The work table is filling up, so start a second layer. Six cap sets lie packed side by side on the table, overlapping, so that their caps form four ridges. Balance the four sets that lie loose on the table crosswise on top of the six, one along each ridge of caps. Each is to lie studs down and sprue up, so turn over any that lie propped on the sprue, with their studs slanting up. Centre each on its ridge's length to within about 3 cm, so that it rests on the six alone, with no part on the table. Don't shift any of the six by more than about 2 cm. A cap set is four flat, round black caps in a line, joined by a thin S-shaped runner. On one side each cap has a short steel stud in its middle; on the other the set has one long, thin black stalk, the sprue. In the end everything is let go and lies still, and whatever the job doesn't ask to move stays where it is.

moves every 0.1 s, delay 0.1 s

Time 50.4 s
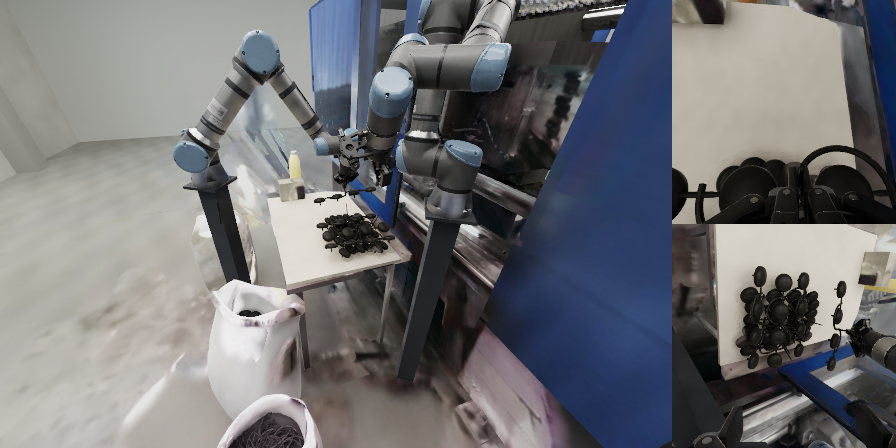C532 R531568438502576565465439572087 L514633560492590543594493533006

L501502500
L501502500
L500502500
L500502500
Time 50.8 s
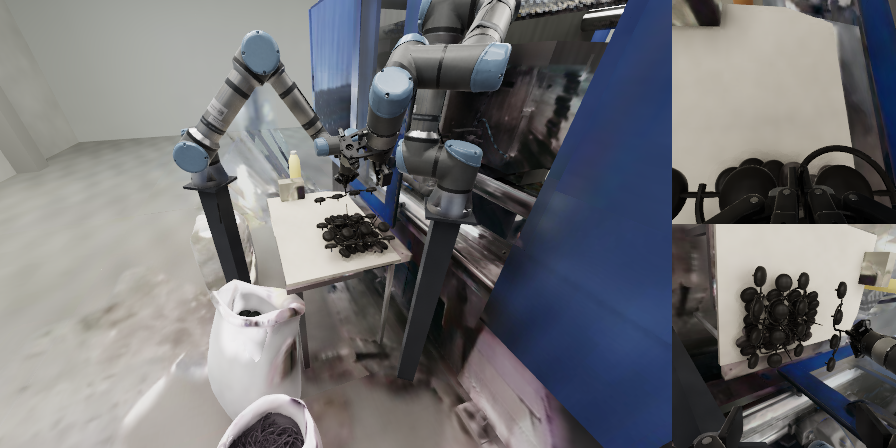C532 R531568438502576565465439572087 L514633560492590543595493531006

L500502500
L500502500
L500502500
L500502500
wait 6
L500505501499500499494
L500511501
L499525502497501498494
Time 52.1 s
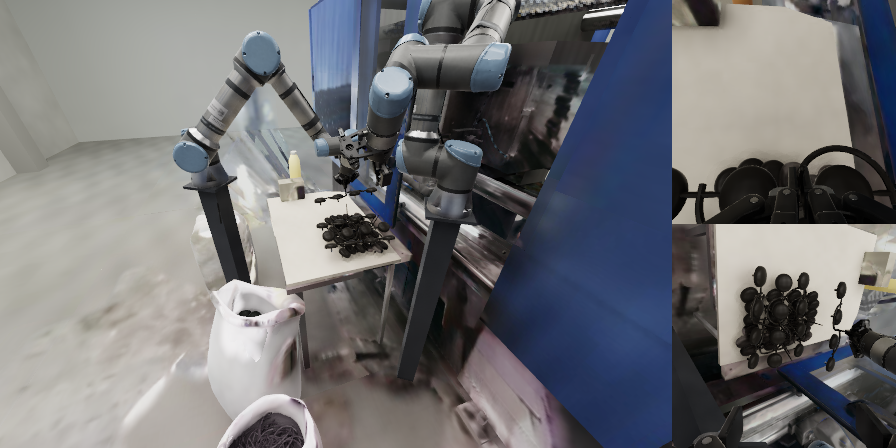C532 R531568438502576565465439572087 L515634560493590544595493531006

L498538503496501498494
L498548503495501498494
L498555503495501498494
L498554503496501499494
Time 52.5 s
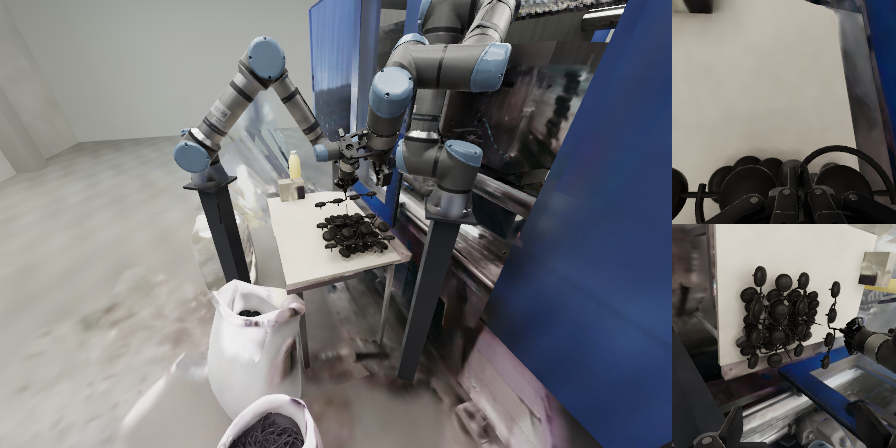C532 R531568438502576565465439572087 L515641560495591541595492530006

L499553502
L499545501
L500537501
L500527501
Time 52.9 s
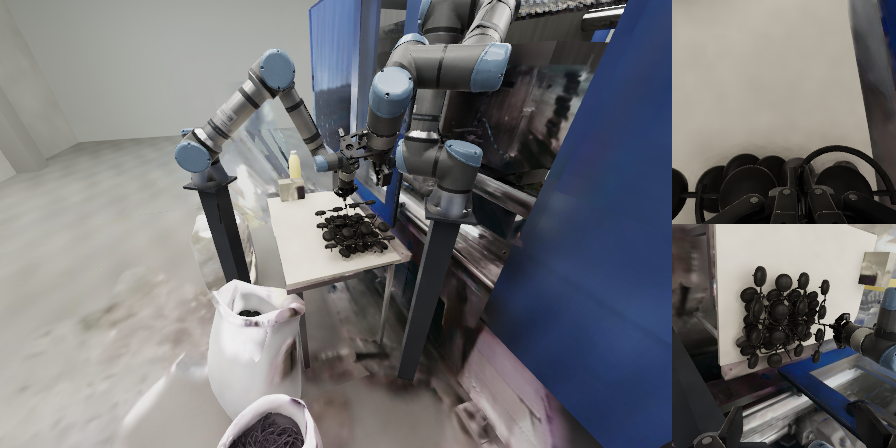C532 R531568438502576565465439572087 L514654561495592539595492530006

L500519501
L500512500
L499507500
L499504500500500500516
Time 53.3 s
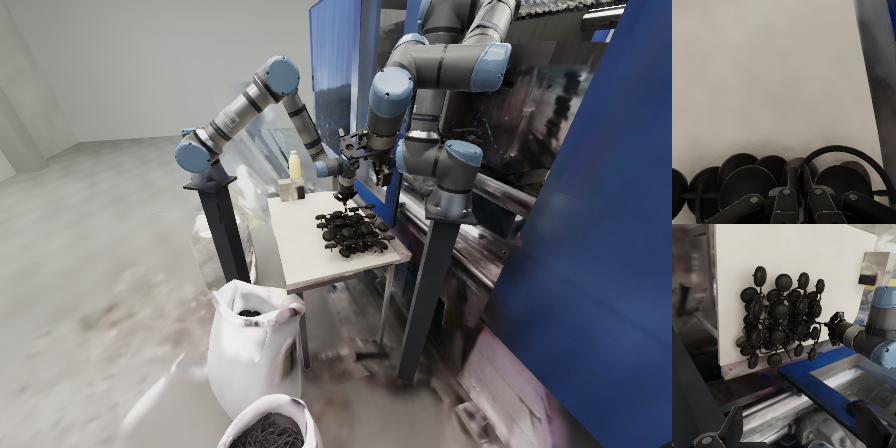C532 R531568438502576565465439572087 L514659561496592539595492530006

L500503500500500500516
L500502500500500500516
L500502500500500500516
L500501500500500500510
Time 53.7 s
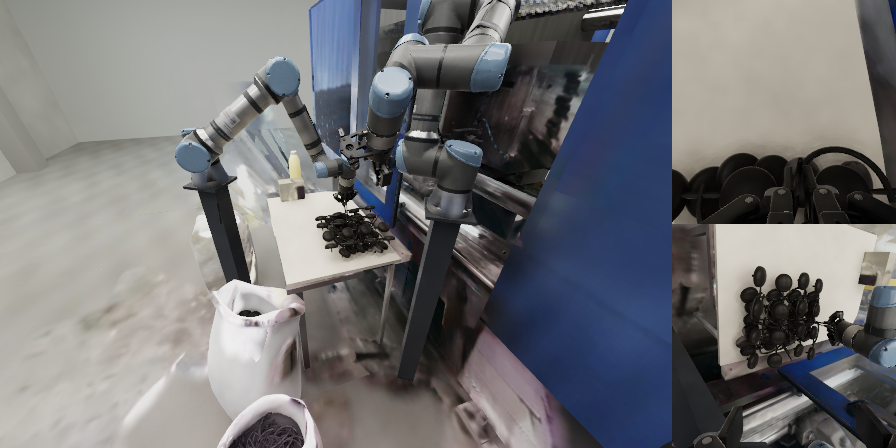C532 R531568438502576565465439572087 L514660561496592539595492530017

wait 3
L499496499
L500491497
L500477494
L501463491
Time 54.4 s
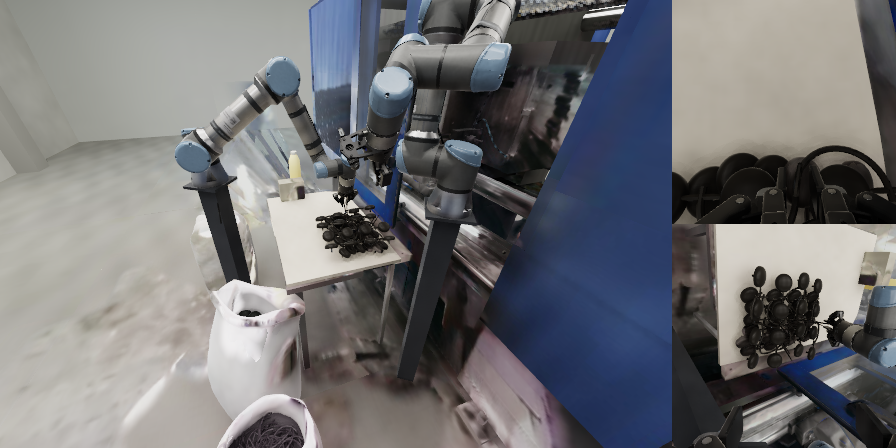C532 R531568438502576565465439572087 L514660560496592539595492529022

L501443491500500500540
L501428492500500500540
L500421494500500500540
L500419496500500500540
